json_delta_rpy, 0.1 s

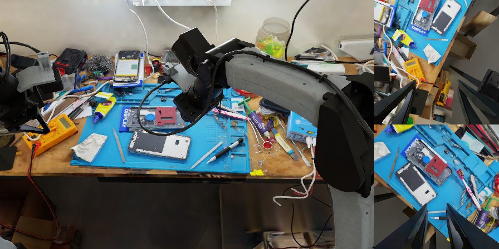R 377 -11 124, 31 25 -92, 67 -74 2, 36. L 312 309 193, 13 -32 -94, -91 -40 1, 77. Camera -123 -5 703, 62 0 -78, 0 -100 -1

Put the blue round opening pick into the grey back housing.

{"right": {"position": {"x": -0.8, "y": -1.2, "z": 0.6}, "rotation": {"roll": 0.0, "pitch": 0.2, "yaw": 0.2}}, "left": {"grip": 0.80}}
